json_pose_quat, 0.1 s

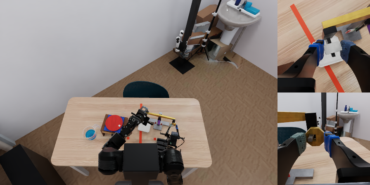R 304 -231 166, 96 -23 16, -23 -97 1, 30. L 362 -30 187, 54 -32 -78, -52 -85 -1, 27. Camera -180 -2 1279, 57 1 -82, 1 -100 -1
{"right": {"position": [0.304, -0.231, 0.166], "rotation": [0.091, 0.643, -0.073, 0.757], "gripper": 0.030}, "left": {"position": [0.362, -0.030, 0.187], "rotation": [0.087, 0.907, -0.255, 0.322], "gripper": 0.027}}

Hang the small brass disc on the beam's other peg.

{"right": {"position": [0.312, -0.232, 0.166], "rotation": [0.089, 0.643, -0.071, 0.757], "gripper": 0.020}, "left": {"position": [0.362, -0.033, 0.186], "rotation": [0.093, 0.906, -0.256, 0.325], "gripper": 0.012}}
